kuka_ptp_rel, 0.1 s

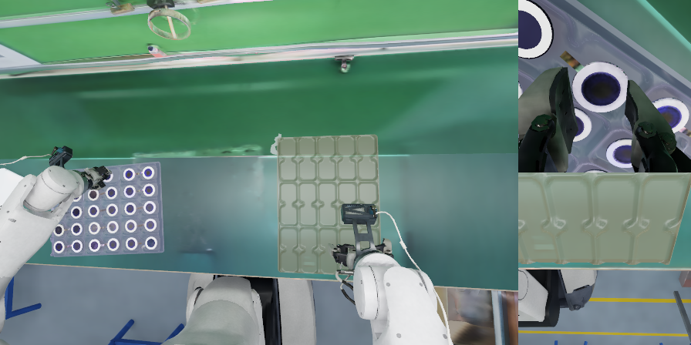R joints -99 71 77 -123 66 3 44, 310 -345 156, 8 0 -100, 1 -100 0, 125. L joints 6 -31 13 -80 -30 53 -44, 494 437 41, 20 17 -97, 64 -77 -1, 36. Camera 453 -205 835, 6 15 -99, 0 -99 -15

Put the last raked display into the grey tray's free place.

R: GRIP(126.2)
L: PTP_REL {A1 0.40, A2 -0.19, A3 -0.09, A4 0.29, A5 -0.18, A6 -0.20, A7 0.37}
L: GRIP(25.1)
